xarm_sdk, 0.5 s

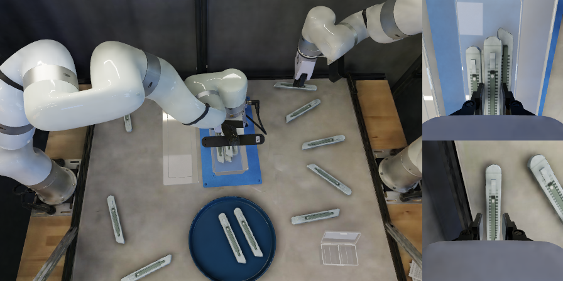R 351 -264 41, 0 -1 -100, -99 15 -1, 27. L 147 -2 41, 0 0 -100, 4 -100 0, 22. Camera -323 60 978, 43 -1 -90, -3 -100 -1
right.set_servo_cartesian([350.8, -264.0, 41.1, -179.7, -0.4, -98.8])
right.set_gripper_position(259)
left.set_servo_cartesian([147.1, -2.2, 40.9, -179.8, -0.1, 2.6])
left.set_gripper_position(214)

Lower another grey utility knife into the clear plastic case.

right.set_servo_cartesian([350.9, -263.7, 41.0, -179.7, -0.5, -98.7])
right.set_gripper_position(247)
left.set_servo_cartesian([147.1, -2.3, 36.0, -179.8, -0.1, 2.6])
left.set_gripper_position(0)
